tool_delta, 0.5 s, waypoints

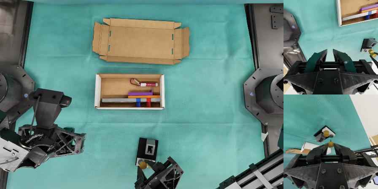R 21 614 -99, -36 85 38, -75 -2 -66, 22. L -206 560 -2, 2 99 17, 99 0 -15, 21. Camera 684, 2 98 20, 100 -2 0

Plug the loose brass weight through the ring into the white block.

R499505506500504493478 L500500500500500500499
